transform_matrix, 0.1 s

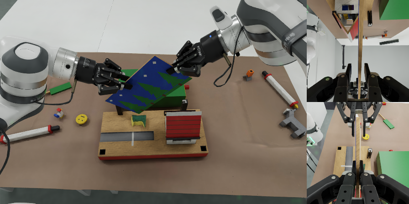R 422 -48 394, -6 79 -61, 100 7 0, 7. L 415 86 336, 5 -90 -43, 100 4 2, 28. Camera -2 -10 827, 57 2 -82, 4 -100 0
right matrix: -0.043 0.997 -0.059 0.422 0.606 0.073 0.792 -0.048 0.795 -0.001 -0.607 0.394; gripper: 0.007
left matrix: -0.002 0.999 0.048 0.415 0.433 0.045 -0.900 0.086 -0.901 0.019 -0.433 0.336; gripper: 0.028

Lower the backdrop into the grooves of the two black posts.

right gripper: 0.000
left matrix: 0.012 0.999 0.048 0.416 0.413 0.039 -0.910 0.079 -0.910 0.031 -0.412 0.337; gripper: 0.027
